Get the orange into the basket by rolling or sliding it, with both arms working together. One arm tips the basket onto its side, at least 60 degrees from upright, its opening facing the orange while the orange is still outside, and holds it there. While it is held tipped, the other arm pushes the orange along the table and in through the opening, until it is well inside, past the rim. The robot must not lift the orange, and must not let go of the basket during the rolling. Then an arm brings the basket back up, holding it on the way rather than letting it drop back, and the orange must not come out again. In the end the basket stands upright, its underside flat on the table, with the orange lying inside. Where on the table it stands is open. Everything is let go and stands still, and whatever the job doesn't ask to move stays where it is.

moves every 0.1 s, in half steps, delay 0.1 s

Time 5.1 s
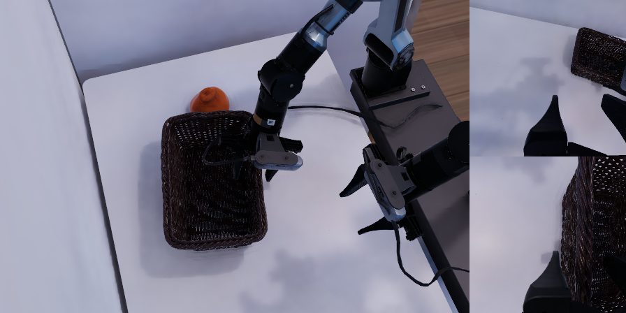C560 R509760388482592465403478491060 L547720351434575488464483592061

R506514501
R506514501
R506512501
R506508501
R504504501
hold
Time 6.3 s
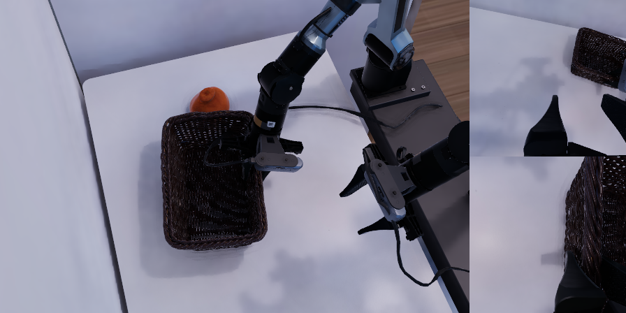C560 R510762389483593466403479491020 L547720351434575488464483592061

R500498498500500500486
R502498500500500500486
R502498500500500500486
R501476492500508500490
R500454484500516500490
R498454471498530498490
R489458462498540502490
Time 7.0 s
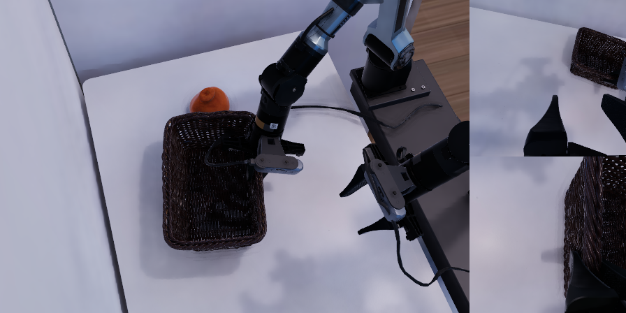C560 R511760387483593468402481496014 L547720351434575488464483592061

R480468455497546506490
R472472450495550507490
R468476448495550509490
R468478448495550507490
R468478448495550507490
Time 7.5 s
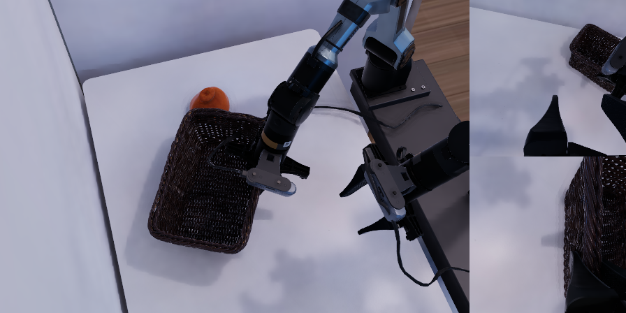C560 R510758380476594478405482526014 L547720351434575488464483592061

R468476449493550507490
R466476451493548507490
R466476453495548507490
R465478455495548507490
R467478459497548508490
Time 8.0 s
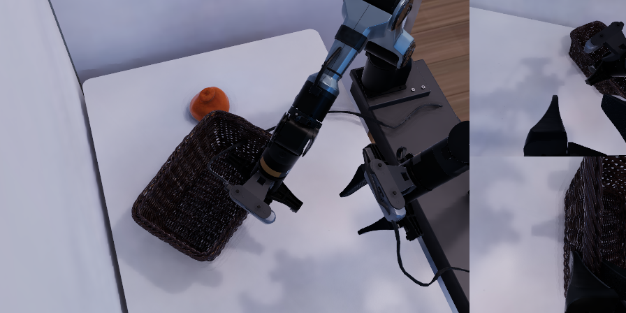C560 R506758370469594488420481557014 L547720351434575488464483592061

R467478461497548506490
R466476465497548506490
R466478467497548506490
R467482472497548506490
R471490478499542506490
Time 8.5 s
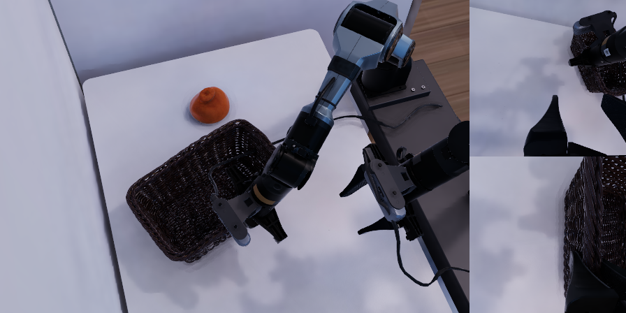C560 R501759362466594499443480580014 L547720351434575488464483592061

R474496484499532506490
R477498491499524506490
R480498495499520506490
R482502498501518504490
R486500502502514502490
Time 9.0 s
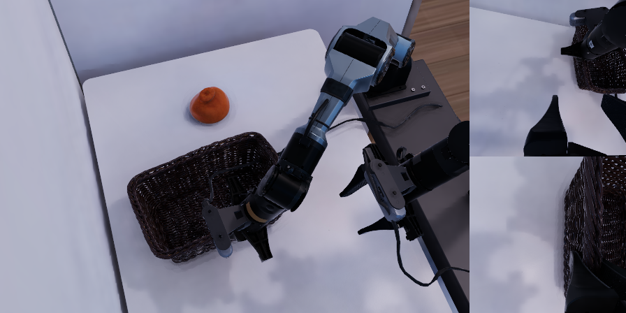C560 R498760358464593505460480590014 L547720351434575488464483592061

R489506505502510502490
R493510507502506500490
R493510509
R495508507
R495508507
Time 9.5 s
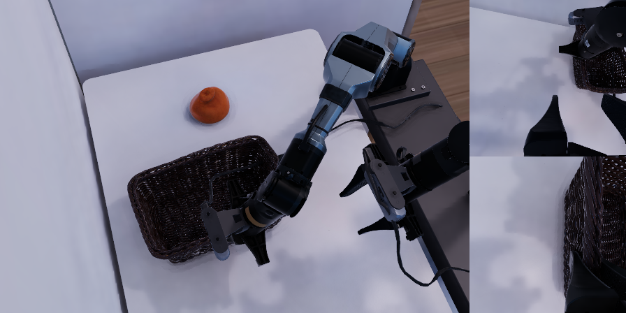C560 R497761357463593506463479591014 L547720351434575488464483592061

R495508507
R495506507
R495508507
R495506507
R495506507
R495506507
R497504506
R497504506
R498504504
R499504504
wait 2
R502502500500500500540
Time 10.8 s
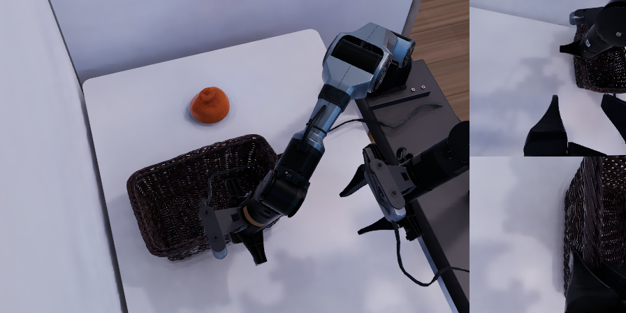C560 R496761358463593507465479591014 L547720351434575488464483592061

R502502500500500500540
R502500498500498500537
R501488492500496502517
R501482490498496504500
R501484490
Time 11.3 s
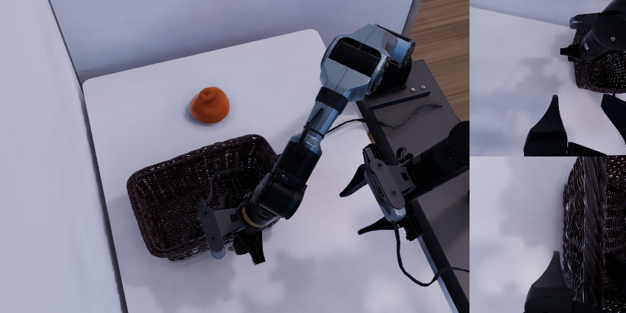C560 R496764360465593510466478592059 L547720351434575488464483592061

R499484490
R499486494
R503468490498496504500
R506454487496496503500
R514432486493496505500
R520418486493496505500
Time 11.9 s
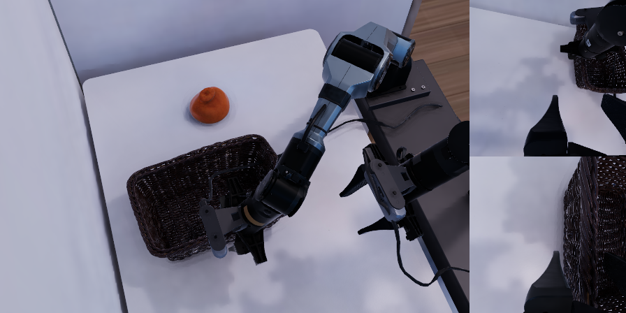C560 R497759358463593507465479592059 L547720351434575488464483592061

R526412489493496505500
R527410491494496503500
R521442497496496501500
R512472500
R506494501
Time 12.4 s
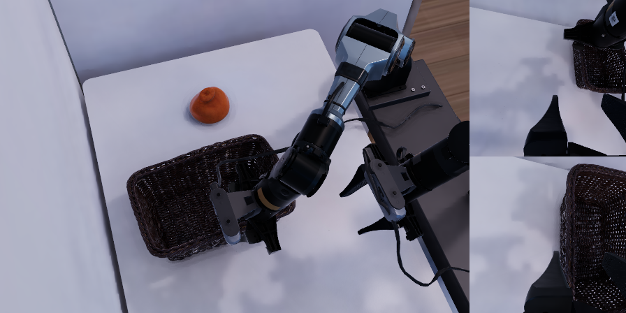C560 R500743355459591501464483592059 L547720351434575488464483592061

R504504501
R504504501
R504504501
R502504500
hold
hold
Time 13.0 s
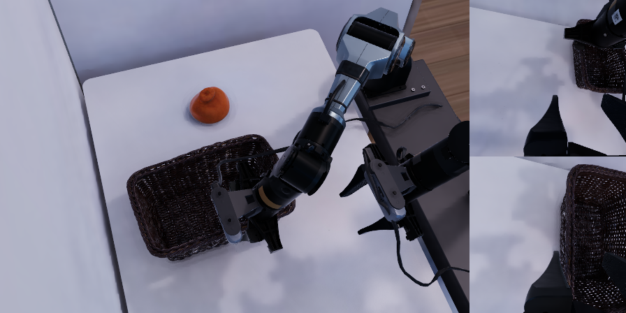C560 R501743355460592501463483591059 L547720351434575488464483592061

hold
R485496520501494494477 L481516510
R468490542500490488477 L463532519
R459488565500484486488 L446546529
R455486583500482486500 L435552536500502500500
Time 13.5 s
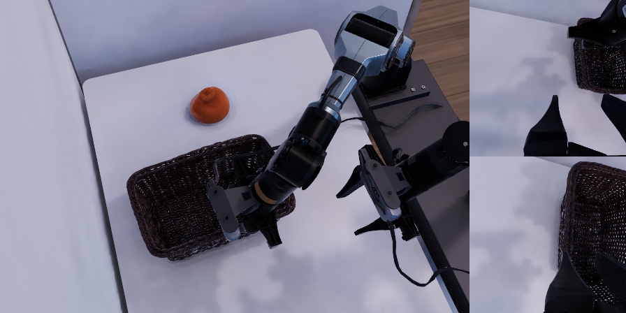C560 R499742358464593500459484590037 L545723352435575487464485592061

R459488585498480488500 L428552539
R473492555497484492500 L446532529
R479494554497484494500 L446532529
R482496564497482496500 L442536531
R484496577497478496500 L433546536502502502500
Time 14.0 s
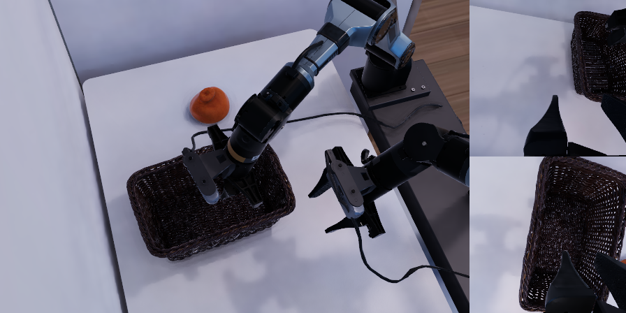C560 R493740373473596496448488584037 L535732357436575486464486592061

R482494560496484498500 L448534528
R486496561496486499500 L448536528
R489498567496484499500 L442538529
R492500578496480498500 L431548533
R490498559496486499500 L448536528
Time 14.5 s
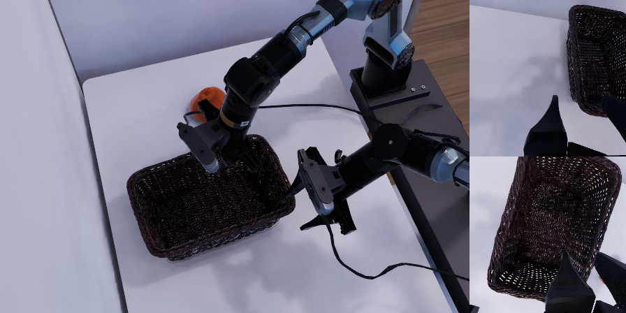C560 R492740387477597492437492577037 L525741362436575486465487593061

R492498561496486499500 L468518516
R495500568496484499500 L481504508
R496500580494480499500 L487498506
R494500560496486499500 L487500504
R494500560496486501500 L490500503
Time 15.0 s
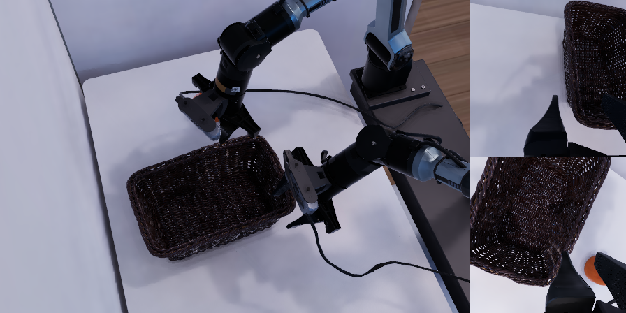C560 R491739402481597488429495570037 L521745364435575487465486593061

R497502568496484501500 L492500503
R499502583494482499500 L494500501
R496500562496488499500 L496500501
R496500560496486501500
R499502568496484499500
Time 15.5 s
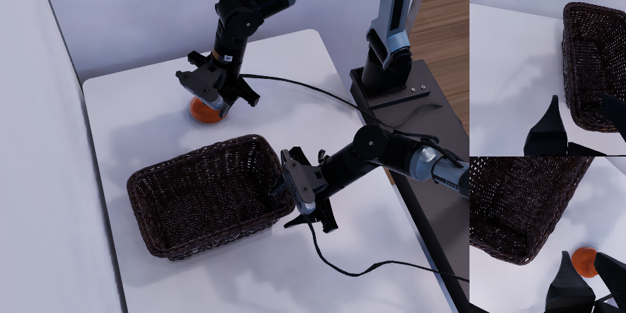C560 R491739416483597483422497562037 L520745364435575487465485592061

R503504583496480499500
R504502563496486499500
R506504563496486499500
R507504569496486499500
R509506584496482498500
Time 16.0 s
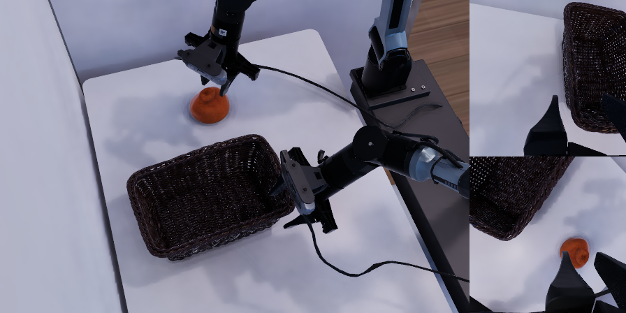C560 R490739429485597479415498553037 L520745364435575487465485592061

R508504562496486498500
R512506562496486498500
R511508568494486499500
R512510576494484499500
R510510560496486498500
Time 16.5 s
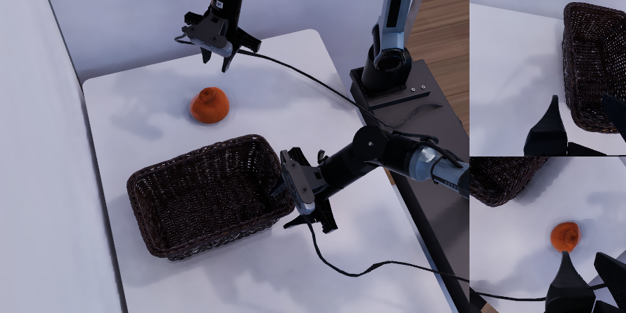C560 R491739444486596475410499544037 L520745364435575487465485592061

R512512550496488498500
R508512543496490498500
R505510541494492497500
R503510537496494498500
R502508529496494498500
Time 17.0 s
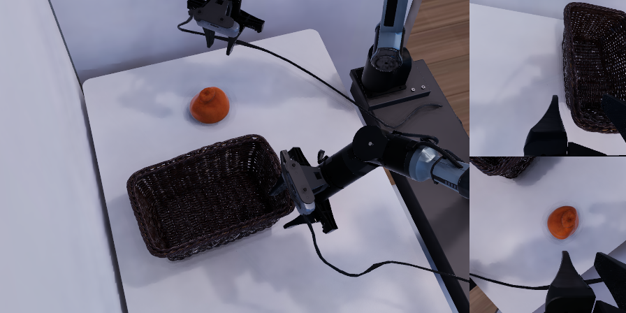C560 R493740455488595473407499536037 L519745364435575487465485592061

R503508525496496498500
R501508520496496498500
R501508520
R502506518496498499500
R502506518496498499500
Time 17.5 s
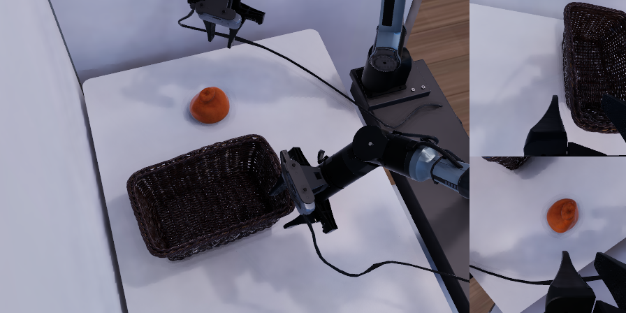C560 R493741459490595471406500533037 L519745364435575487465485592061

R502506514
R501506508
R499506504
R500506502
R500506500
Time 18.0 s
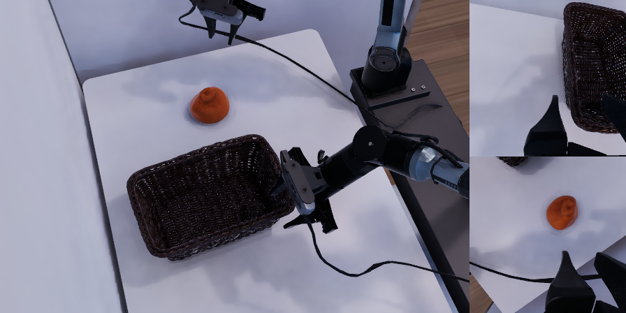C560 R493741461489595471405499532037 L519745364435575487465485592061

R500506502
R500506502
hold
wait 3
L490518501500502500500
L480538501498504500500
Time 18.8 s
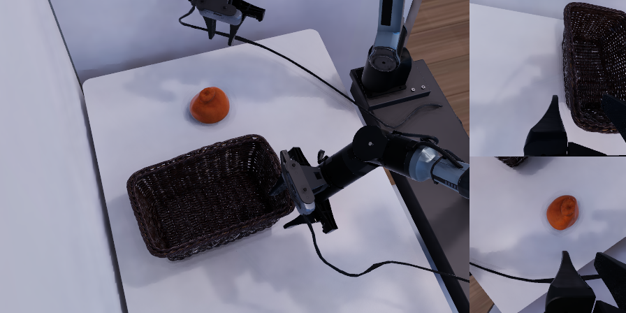C560 R493741461490595470405500532037 L519745364435575487465485592061

L475550503
L478550499
L482542498
L488524496
L492522497
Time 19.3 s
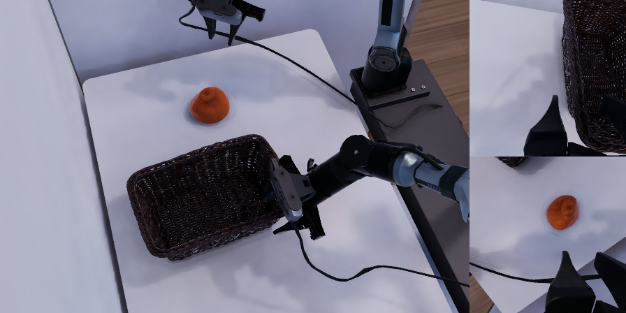C560 R493741461490595470405500532037 L515754365435575488467486593061

L492520497
L493522495
L495520495
L494518497
L495520495
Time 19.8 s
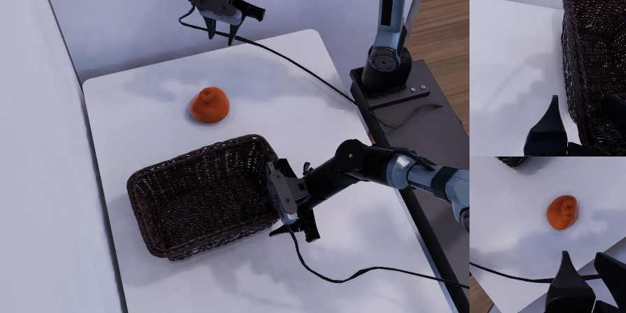C560 R493741461490595470405500532037 L514757365435575489467485593061

L495518495
L497512496
L499506496
L501504496
L501502496
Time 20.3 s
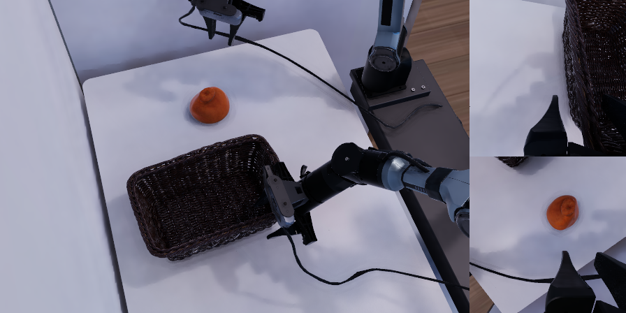C560 R493741461490595470405500532037 L513760365435575489467485593061

L501502496
L501502496
L501502496
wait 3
L502502500498502500460
L502502500498502500460
L502502500498502500460
L502504498498500498472
L504504501496504498480
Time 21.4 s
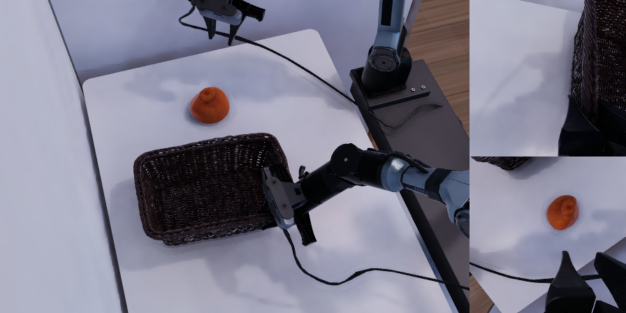C560 R493741461490595470405500532037 L512759364434574489466483592022

L506504499496504498480
L504504499496504498480
L501482508494504497490
L496458516492504497490
L489436511481508493490
L480418501471512492490
